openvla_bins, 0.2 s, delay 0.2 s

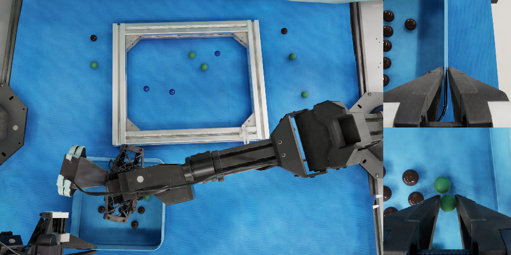R -158 122 753, -29 15 94, 20 -96 21, 14. L -207 248 686, 71 16 69, -2 98 -21, 3. Camera 791, 3 -21 -98

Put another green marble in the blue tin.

128 128 128 128 128 128 0 128 128 128 128 128 128 0
